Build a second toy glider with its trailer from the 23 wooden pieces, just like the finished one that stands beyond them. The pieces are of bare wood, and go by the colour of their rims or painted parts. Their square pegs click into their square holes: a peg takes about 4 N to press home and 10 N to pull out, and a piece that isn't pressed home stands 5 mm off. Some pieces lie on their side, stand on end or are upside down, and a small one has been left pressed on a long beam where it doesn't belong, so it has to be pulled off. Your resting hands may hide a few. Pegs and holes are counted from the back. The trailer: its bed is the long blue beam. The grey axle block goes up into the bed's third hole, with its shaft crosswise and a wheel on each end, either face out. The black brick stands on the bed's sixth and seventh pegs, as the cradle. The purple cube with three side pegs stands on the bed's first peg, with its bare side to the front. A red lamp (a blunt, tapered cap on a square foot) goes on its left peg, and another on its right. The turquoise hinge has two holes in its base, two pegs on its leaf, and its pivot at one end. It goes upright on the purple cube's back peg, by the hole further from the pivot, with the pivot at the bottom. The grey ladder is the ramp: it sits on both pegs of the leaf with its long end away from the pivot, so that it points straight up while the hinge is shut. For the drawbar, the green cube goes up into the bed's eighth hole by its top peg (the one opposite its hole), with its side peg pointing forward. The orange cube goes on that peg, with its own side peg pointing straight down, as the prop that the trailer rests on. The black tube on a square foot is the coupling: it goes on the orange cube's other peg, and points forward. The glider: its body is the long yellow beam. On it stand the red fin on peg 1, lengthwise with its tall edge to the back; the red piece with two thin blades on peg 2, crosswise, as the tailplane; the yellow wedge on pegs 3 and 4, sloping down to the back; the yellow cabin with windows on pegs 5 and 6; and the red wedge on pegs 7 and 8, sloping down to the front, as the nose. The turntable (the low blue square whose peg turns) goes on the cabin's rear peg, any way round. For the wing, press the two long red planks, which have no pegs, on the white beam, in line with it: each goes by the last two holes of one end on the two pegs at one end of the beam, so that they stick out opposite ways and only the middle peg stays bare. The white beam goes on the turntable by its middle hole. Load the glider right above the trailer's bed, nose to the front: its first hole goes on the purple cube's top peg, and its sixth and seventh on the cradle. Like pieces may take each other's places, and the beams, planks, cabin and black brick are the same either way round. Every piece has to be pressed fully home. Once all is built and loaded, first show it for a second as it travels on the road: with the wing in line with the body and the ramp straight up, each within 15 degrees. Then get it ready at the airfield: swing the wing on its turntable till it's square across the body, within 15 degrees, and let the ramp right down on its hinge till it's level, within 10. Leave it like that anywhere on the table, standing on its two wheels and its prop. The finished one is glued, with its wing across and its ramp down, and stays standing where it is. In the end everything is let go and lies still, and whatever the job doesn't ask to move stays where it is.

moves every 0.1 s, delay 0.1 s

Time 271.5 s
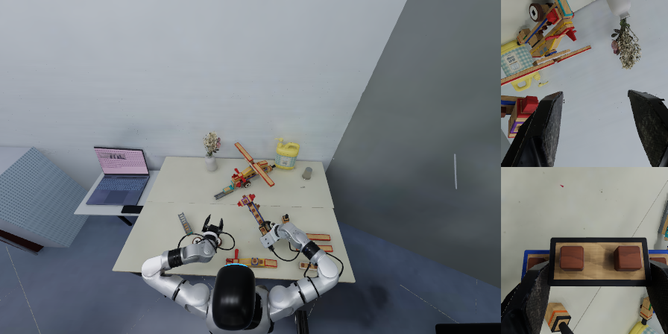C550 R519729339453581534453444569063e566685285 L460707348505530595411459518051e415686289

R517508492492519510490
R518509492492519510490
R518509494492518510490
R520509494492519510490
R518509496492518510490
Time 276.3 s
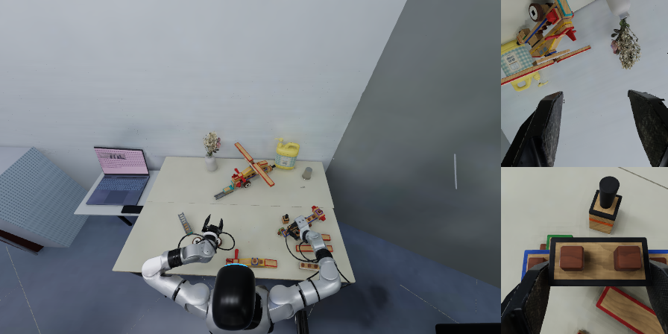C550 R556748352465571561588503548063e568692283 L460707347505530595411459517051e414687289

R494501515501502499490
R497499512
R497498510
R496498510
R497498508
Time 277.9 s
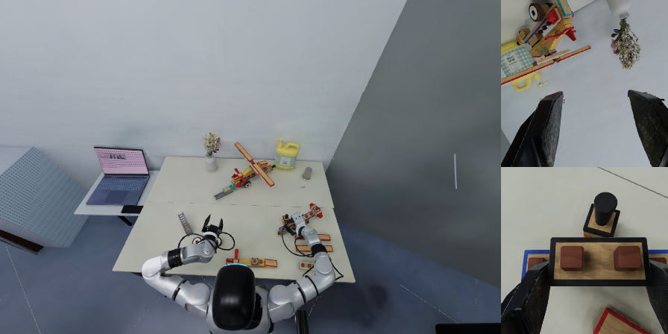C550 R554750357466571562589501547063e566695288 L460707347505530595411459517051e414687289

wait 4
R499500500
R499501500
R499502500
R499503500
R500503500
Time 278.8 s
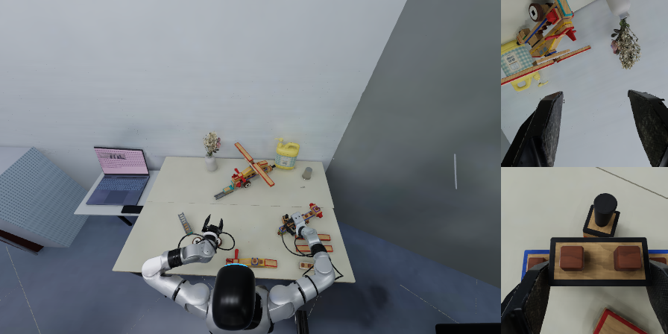C550 R554751358466571562588501547063e566695288 L460707347505530595411459517051e414687289

R501504499
R502505498
R502507497
R502508496498500499490
R502509496
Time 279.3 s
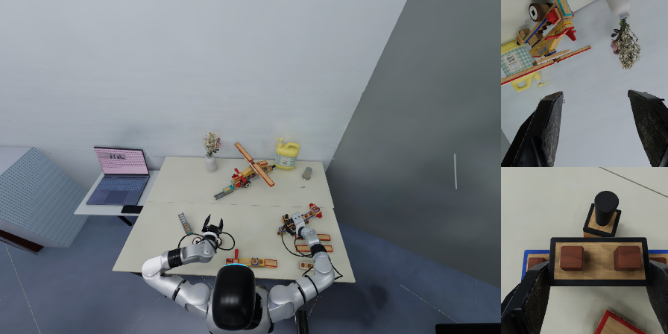C550 R554752357466571562588501547063e566696288 L460707347505530595411459517051e414687289

R502510495497500499490
R503512494497500499490
R503514492496500498490
R504516491495500498490
R505517490495501498490
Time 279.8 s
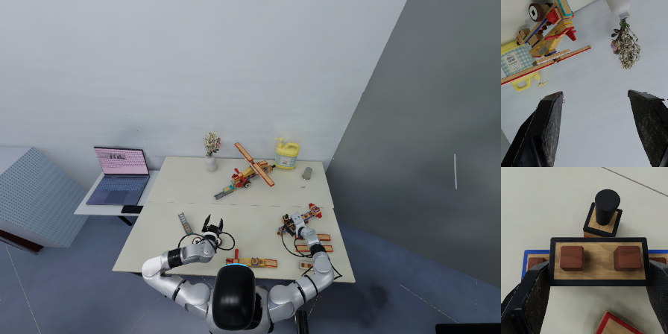C550 R554753358466571562588501547063e566696289 L460707347505530595411459517051e414687289

R505519489494501498490
R505519488494501498490
R505519488494501498490
R500500500500500500490
hold
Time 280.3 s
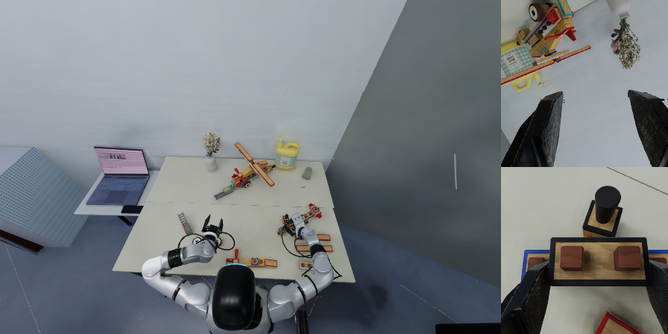C550 R554753358466571562588501547063e566697289 L460707347505530595411459517051e414687289

hold
R500502499
R500502499
R501502499 L490507507496494497500
R501502499 L479515514491489494500
R500502499 L470521518488485492500
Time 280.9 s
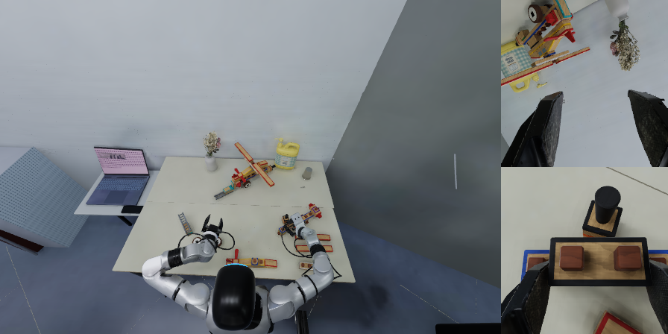C550 R554753358466571562588501547063e566697289 L457708350500533594409461514051e414688290

R500502499 L468524517487484491500
R500502499 L468525514487484491500
R500501499 L468526512487484490500
R500501499 L467526510488484490500
L468526508488485490500
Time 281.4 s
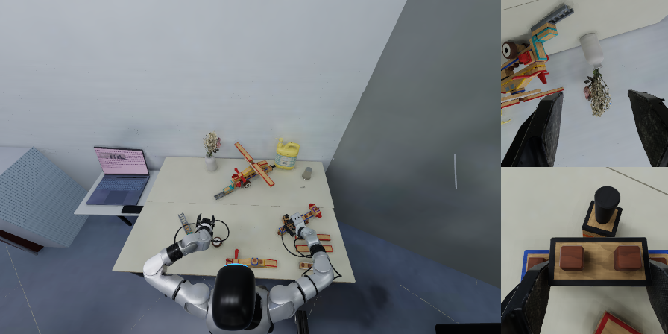C550 R554753358466571562588501547063e565697289 L443719356484552584404474498051e414690290

L469527505488484489500
L469527503488484489500
L469528500489484488500
L469528498490484488500
L470528496490484488500
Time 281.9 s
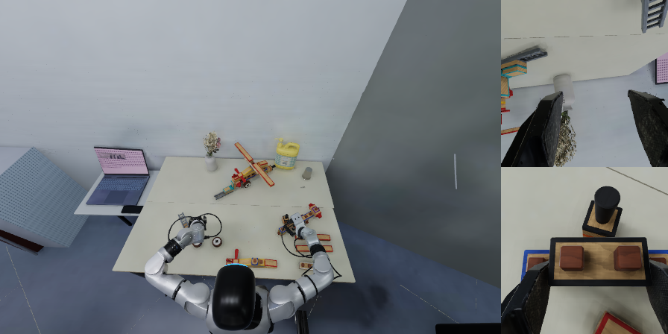C550 R554753358466571562588501547063e565697289 L429732358474569568404486478051e414692291

L471526495491483488500
L474525493492484488500
L478522492493486489500
L482517494494488491500
L490509497497493494500
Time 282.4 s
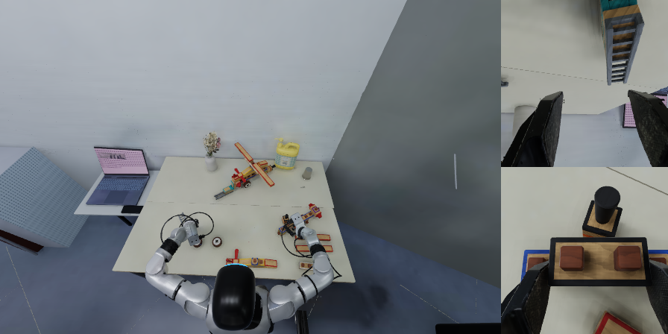C550 R554753358466571562588501547063e565697289 L418742355471581552410495458051e414694291

L493508496498495495500
L493508495498495495500
L491507495498494496500
L491505496498494496500
L494505497499495496500
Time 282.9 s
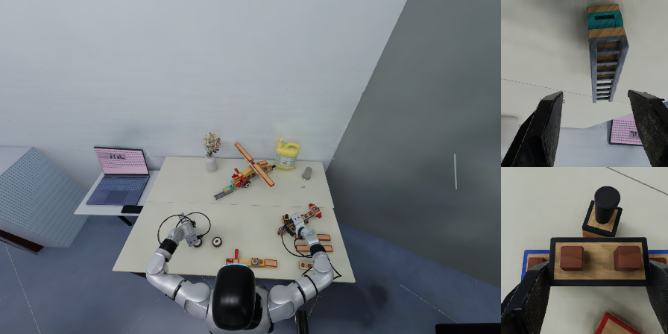C550 R554753358466571562588501547063e565697289 L415746354472584546413498451051e414695291

L494505497499496496500
L496505497499496496500
L495504498499496497500
L498503498499497498500
hold
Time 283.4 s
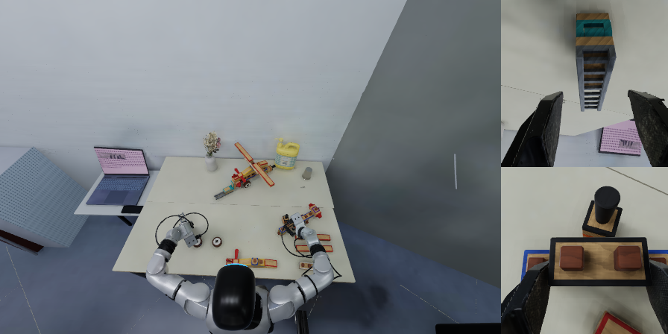C550 R554753358466571562588501547063e565697289 L412748353472586543416499446051e414695291

hold
hold
hold
hold
hold
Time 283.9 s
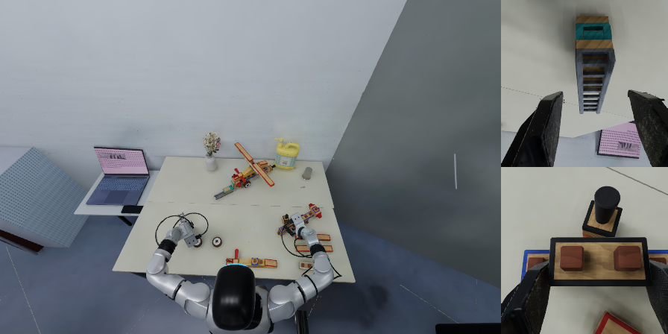C550 R554753358466571562588500547063e565697289 L412749352472586542416500446051e414696291

hold
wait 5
L497513504
L495524507500501500500
L493530508
L492520504
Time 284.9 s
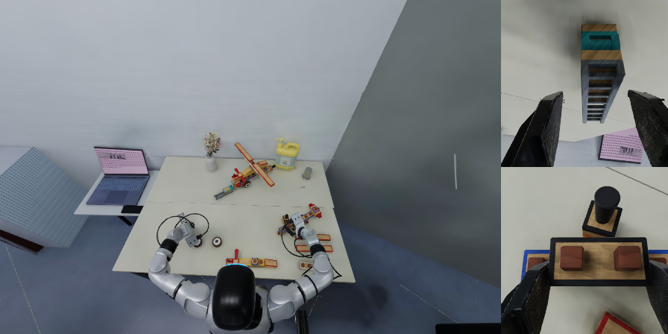C550 R554753358466571562588500547063e565697289 L412755354474587542416501446051e415698293

L494517504
L495516504
L496518503
L495514502
L496512502
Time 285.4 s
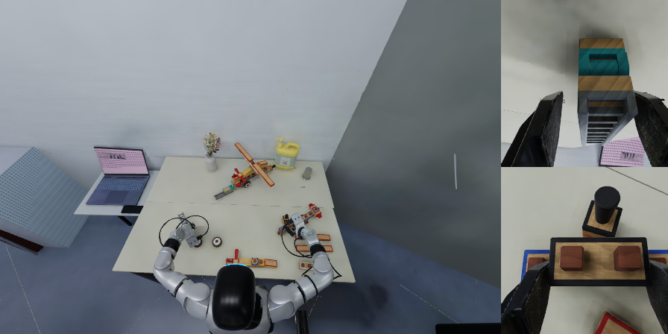C550 R554753358466571562588500547063e565697289 L411761356474587543416501446051e417702295

L497511502
L497508500
L497508500
L497509500
L497511500
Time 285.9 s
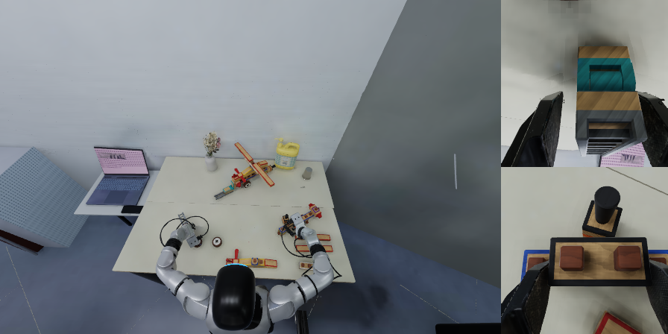C550 R554753358466571562588500547063e565697289 L410764357474587543416501446051e419703296

L498508500
L498505499
L498503499499501501460
L499503499499501501460
L499502498499501501463
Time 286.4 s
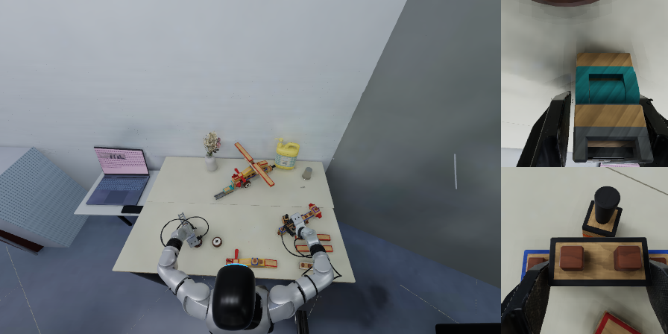C550 R554753358466571562588500547063e565697289 L410765357474586543416501445031e419704297

L500502499499501501470
L501502499499501500470
L500502499499500500470
L500502499
L500502499
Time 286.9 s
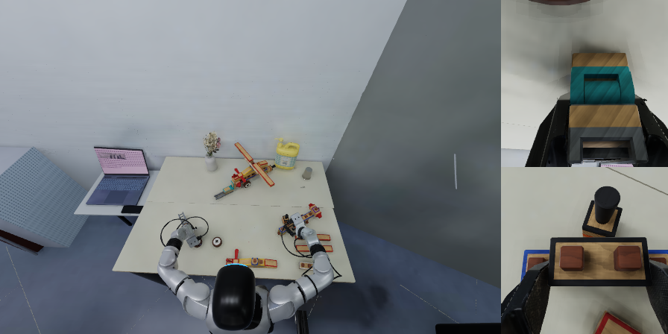C550 R554753358466571562588500547063e566697289 L410765357474586543416501446031e419704297

L500502499
L500502498
L501502498
L500502498
L500502498
L500502499
L500502499
R500495499 L500495499
R500489499 L500488500
R500479499 L501477500
R500469501 L500467503
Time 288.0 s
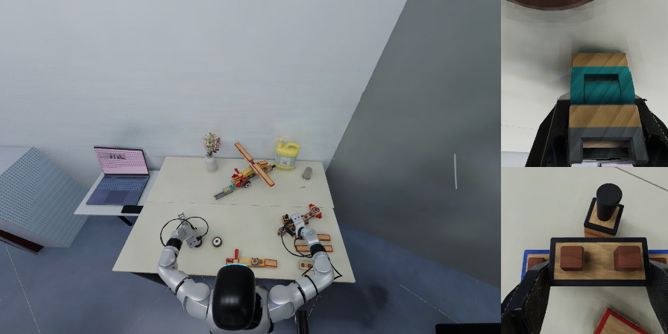C550 R554752357467573560588501547063e566694288 L409763356473587541416498446031e419703297

R509467497503499493490 L510468502500495492490
R517470492503498486490 L520473499498491485490
R524474490503498479490 L527477498496488480490
R525477489502498478490 L526477497495487480490
R526480491502498477490 L527478498495487479490
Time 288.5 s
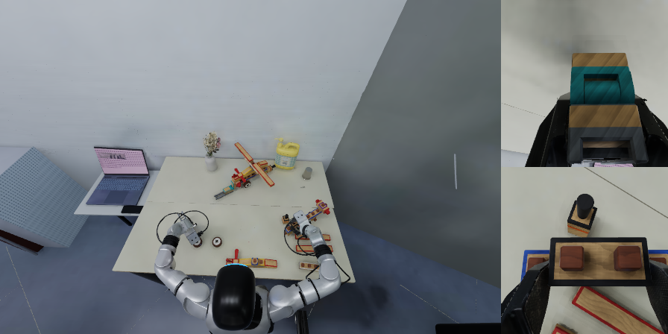C550 R562739353482577561586482548063e568687283 L415754354482593532424507436031e419699297

R528481494503498477490 L530480498495488478490
R528481497504498477490 L530479499495488478490
R529479499504498477490 L530479499495488479490
R528477500505498476490 L531479499495488479490
R528477501505497476490 L530479499496488478490
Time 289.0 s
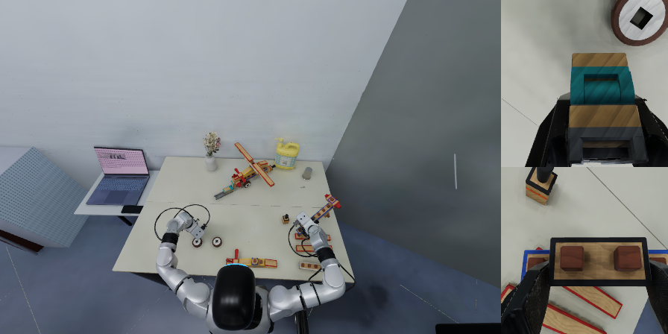C550 R573732351506578562574454550063e568683278 L425748351504598518440516421031e420698298

R527475502506497476490 L531478499496488478490
R527473503506497476490 L531478499496488478490
R525471504506497477490 L530479498495488479490
R524471505506497477490 L529479497495488479490
R522470506507497477490 L529479497495488478490
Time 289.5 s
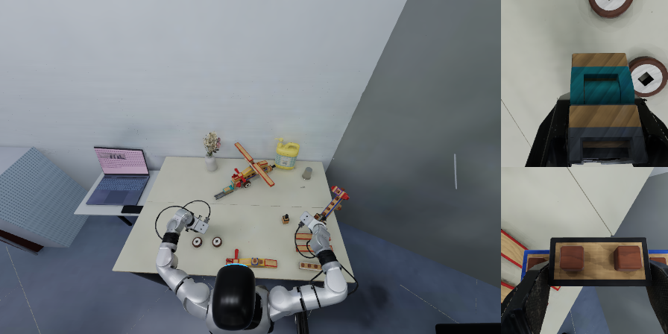C550 R585721351530567568549428549063e569681275 L438741348531595509464521409031e419698298

R521469506507497476490 L529479497495488478490
R519467507508496476490 L529479498495488478490
R517465508508496476490 L528479497495488479490e496492494
R515464508509496476490 L529480497495488479490e495491494
R512463509509495476490 L528482496494488479490
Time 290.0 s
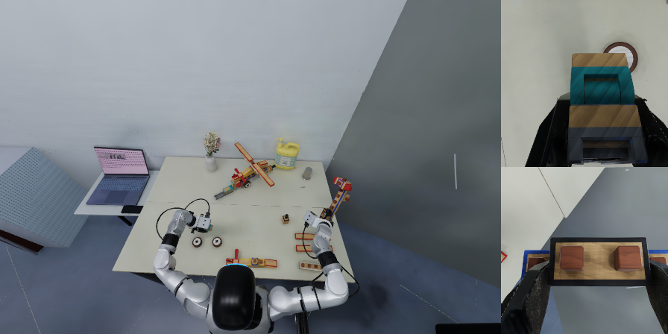C550 R592709353546549574520413545063e569681274 L448736346554584507487517402031e418697296

R510463509509495476490 L530483496494488478490
R508462509509495477490 L529481497494488479490
R505463509509494477490 L529479498495488479490
R503463509509494477490 L529479498495488479490
R500464509509494477490 L528479497495488478490
